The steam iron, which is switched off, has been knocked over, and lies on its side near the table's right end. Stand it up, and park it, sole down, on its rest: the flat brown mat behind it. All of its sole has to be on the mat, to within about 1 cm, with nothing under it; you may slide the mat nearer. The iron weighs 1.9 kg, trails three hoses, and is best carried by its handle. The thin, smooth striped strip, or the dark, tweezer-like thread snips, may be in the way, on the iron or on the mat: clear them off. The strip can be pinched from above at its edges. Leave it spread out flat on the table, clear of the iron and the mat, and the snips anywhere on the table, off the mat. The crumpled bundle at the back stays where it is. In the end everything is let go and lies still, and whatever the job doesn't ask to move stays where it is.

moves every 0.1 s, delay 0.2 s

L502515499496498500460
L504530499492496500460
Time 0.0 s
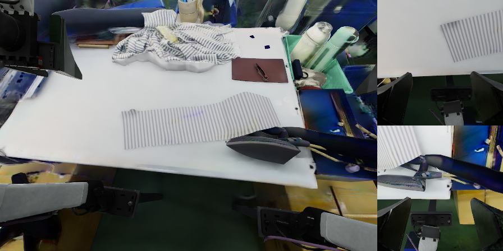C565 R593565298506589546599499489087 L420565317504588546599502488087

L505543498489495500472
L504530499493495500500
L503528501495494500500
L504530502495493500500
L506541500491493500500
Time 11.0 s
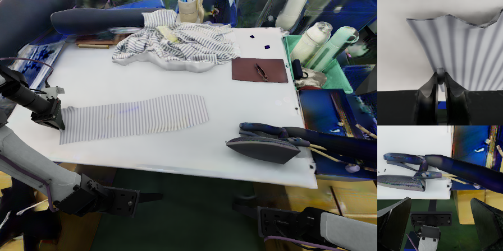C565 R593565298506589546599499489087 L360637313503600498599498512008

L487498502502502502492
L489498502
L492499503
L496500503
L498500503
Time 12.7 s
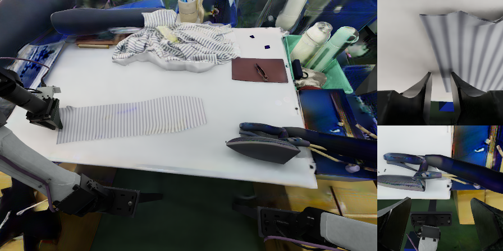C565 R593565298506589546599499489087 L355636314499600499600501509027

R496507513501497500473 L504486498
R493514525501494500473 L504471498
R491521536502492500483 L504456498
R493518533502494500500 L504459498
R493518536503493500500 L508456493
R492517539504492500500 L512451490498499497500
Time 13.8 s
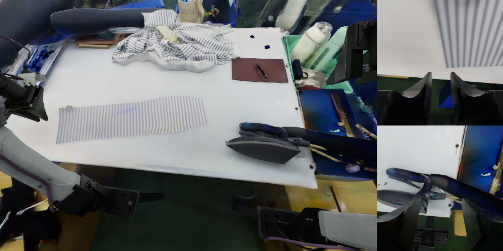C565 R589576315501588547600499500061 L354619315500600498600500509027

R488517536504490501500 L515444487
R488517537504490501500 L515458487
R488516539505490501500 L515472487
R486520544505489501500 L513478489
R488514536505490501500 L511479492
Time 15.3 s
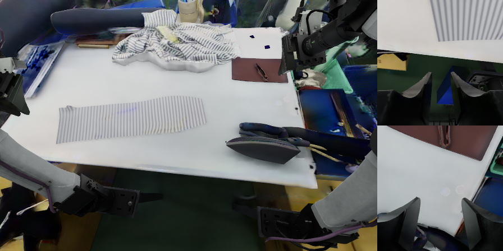C565 R580604350490587548598500522061 L359600311500600499599500510027

R491523538505497501500 L499504501
R492521538505498501500 L499504501
R492514528504498501500 L499504501
R493511524504498501500 L499504501
R494508522504498501500 L499504501
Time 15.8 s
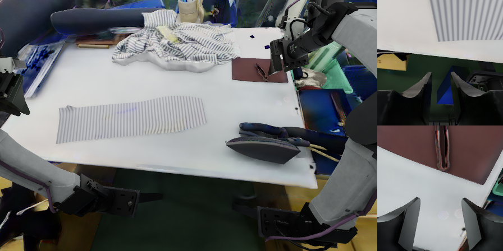C565 R579616361489587548597499523061 L359600311500600499599500510027

R494509523504499501500 L499504501
R494511520503499501500 L499504501
R493511517 L499504501
R493508516 L499504501
R494506516503499501500 L499504501
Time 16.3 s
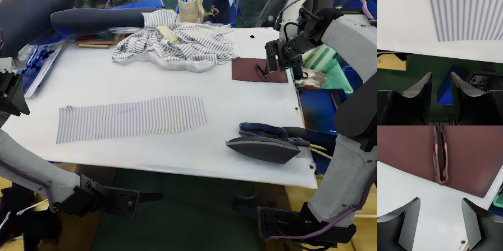C565 R578620366489586549597499524061 L359600311500600499599500510027

R494506516503499501500 L499503501
R494507515
R495507514
R494505511
R495502510
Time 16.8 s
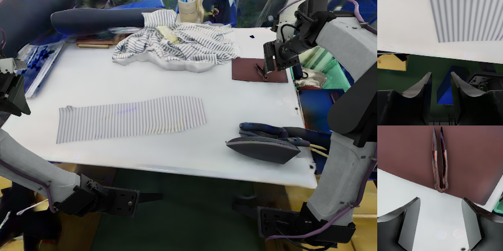C565 R578622368488586549597499524061 L358601311501600499599499510027

R495501509
R495501509
R495501509
R495502507
R496501505
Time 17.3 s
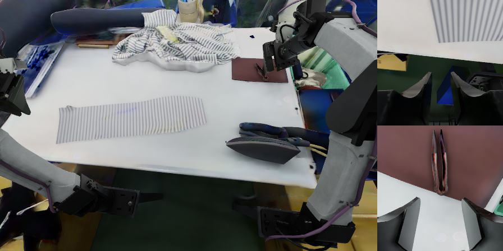C565 R578623369488586550597499525061 L358601311501600499599500510027

R498501502
hold
hold
hold
hold
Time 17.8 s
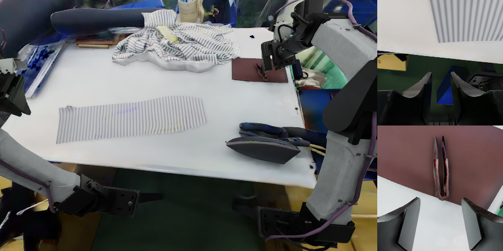C565 R577624371488585551597499525061 L358601311501600499599499510027

hold
hold
R499509506
R498517510
R498519511
R497520508
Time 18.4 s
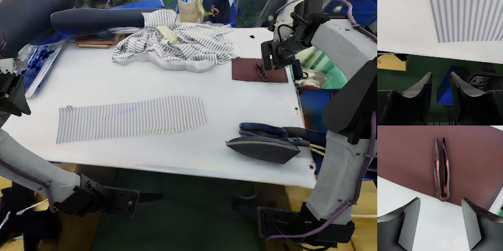C565 R577624372487585551597499525061 L358601311501600499599499510027

R496515508
R496509509
R497506509
R498506506
R499508504
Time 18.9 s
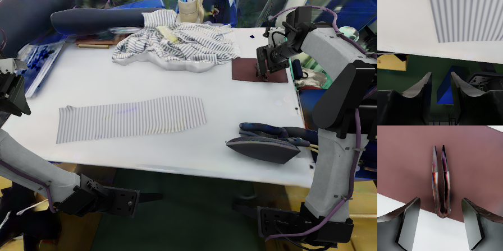C565 R576632375487585550597500525061 L358601311501600499599499510027

R499508503
R499510503
R499510502
R499509502
R499509502
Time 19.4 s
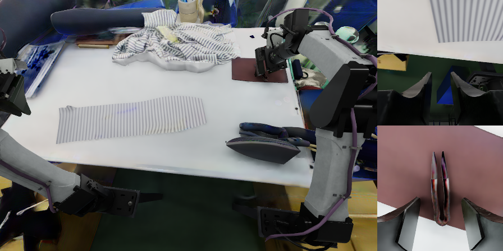C565 R576634377487585551597500525061 L358601311501600499599499510027

R499509501
R499509500
R499509500
R499509500
R499508500
R499508500
R499508500
R499508500
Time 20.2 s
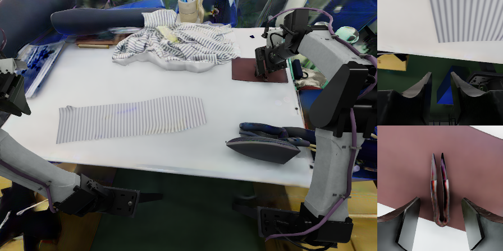C565 R576634377487585552597500525061 L358601311501600499599499510027

R499508500
R499508500
R499508500
R499508500
R499508500
R499508500499500500460
R499508500499500500460
R497509497498499501460
R498506492496499501476
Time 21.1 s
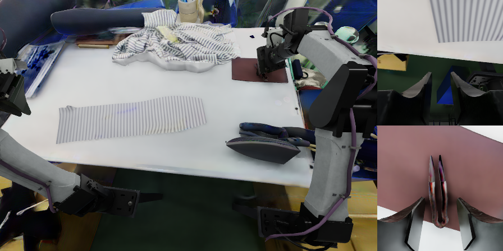C565 R576634378488584553597498524035 L358601311501600499599499510027

R498506492496499501477
R498506492496499501477
R498506492496499501490
R495493486496499501490
R492481481496499501490
R489469476496499501490
R486457471496500501490
R487457473497500501490
R491458477
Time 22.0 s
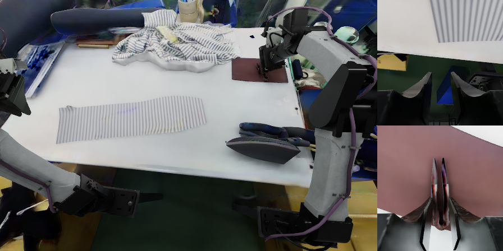C565 R575634378488584553597498525024 L358601311501600499599499510027

R499459485
R505459489
R506459491502502500490
R506459491503502500490
R505460493503501500490
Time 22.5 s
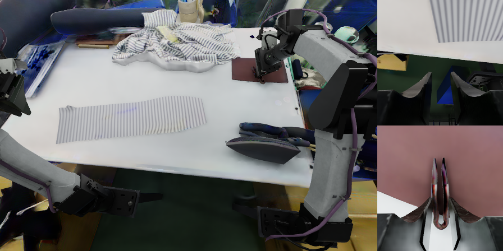C565 R571633373487586548596500526024 L358601311501600499599499510027

R503462498505501500490
R503470501505501500490
R503482503504501500490
R503493503
R503500502
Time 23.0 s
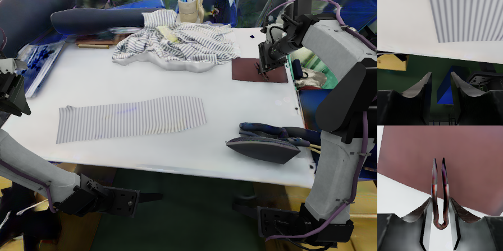C565 R571624371487586550597500526024 L358601311501600499599499510027

R502501502
R502501502
R502501502
R501501502
R500501502
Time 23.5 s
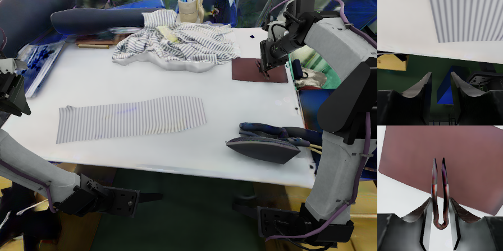C565 R571623371487585550597500525024 L358601311501600499599499510027

R500501502
R500501502
R500501502
R500501502
R500501502
R500501502
hold
R485502498500499500490
R471502495501498500490
R464503492500497500490
R454503489501496499490
R450496490502497499490
R457491492504498499490
R459488493505499499490
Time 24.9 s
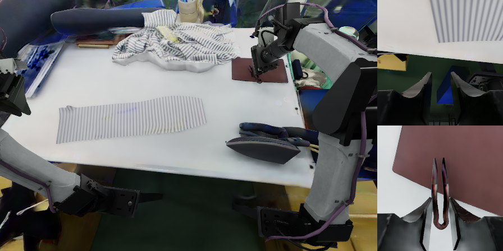C565 R562627368484587547596502528024 L358601311501600499599499510027

R460490492504499499490
R463493492503500498490
R460495491503499498490
R458496489503499498490
R462496489503499499490
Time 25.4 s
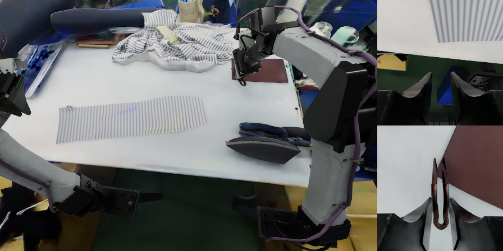C565 R545626365482586548595502532024 L358601311501600499599499510027

R463497490503499499490
R467497492503500499490
R473497494503500499490
R479503497503501499490
R485508499503501499490
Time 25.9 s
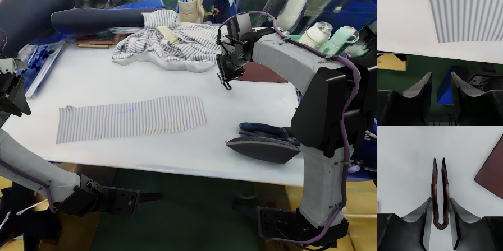C565 R530628361481586547593501536024 L358601311501600499599499510027

R489512501502501498490
R493513500
R494516499
R494519499
R493522500
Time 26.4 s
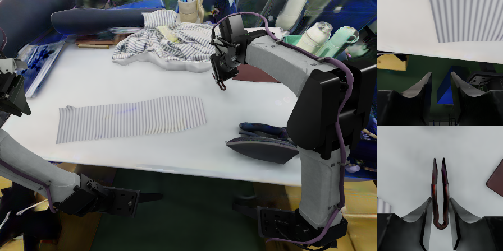C565 R525627362480585549593501536024 L358601311501600499599499510027

R492525499
R492528498499500497490
R493529498498500497490
R495527497498500497490
R496526496498501497490
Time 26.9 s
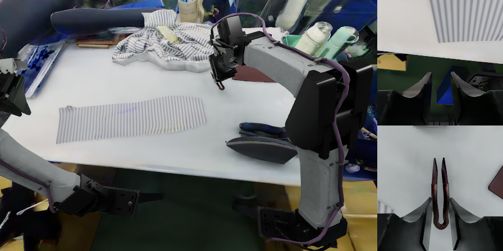C565 R524628363480584551593501536024 L358601311501600499599499510027

R497524496498501497490
R497524495498500497490
R497524494497500497519
R498524494497500497519
R498521494497500497517
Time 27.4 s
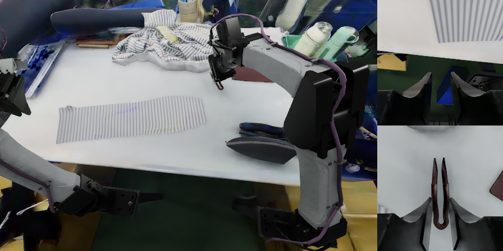C565 R523629363480583552594501535024 L358601311501600499599499510027

R499515496498500498500
R501507499
hold
R501498501
R501498500
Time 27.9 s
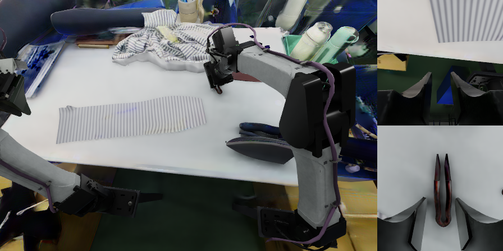C565 R522635362482585549593499536041 L358601311501600499599499510027

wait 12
R502479491
R503460482499499500500
R510454474497494498515
R516450469495490497515
R522459466492484496509
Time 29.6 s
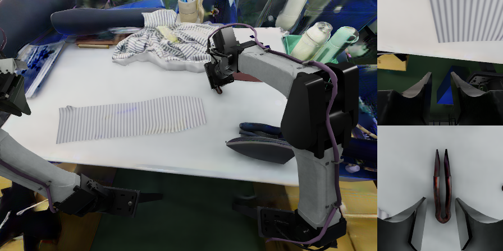C565 R523633359483586548594499535044 L358601311501600499599499510027

R527474461488479495500
R533485459485476494500
R535488458485474494500
R533485456485473494500
R530481456486472495500
